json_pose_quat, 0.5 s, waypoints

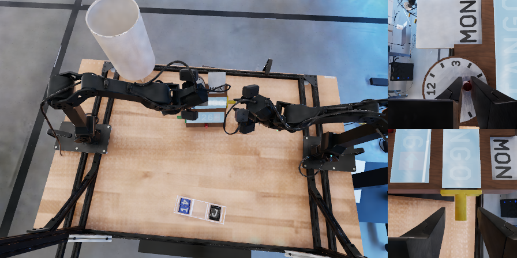R 149 -110 129, 56 57 -60, 70 7 71, 31. L 177 46 168, 68 -36 -64, -70 -6 -71, 8. Camera -241 29 905, 34 2 -94, 7 -100 0
{"right": {"position": [0.149, -0.110, 0.129], "rotation": [0.069, 0.520, 0.729, 0.439], "gripper": 0.031}, "left": {"position": [0.177, 0.046, 0.168], "rotation": [0.144, -0.610, 0.670, -0.398], "gripper": 0.008}}

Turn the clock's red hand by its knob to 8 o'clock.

{"right": {"rotation": [0.068, 0.520, 0.728, 0.441], "gripper": 0.032}, "left": {"position": [0.176, 0.053, 0.167], "rotation": [0.143, -0.608, 0.671, -0.400], "gripper": 0.000}}
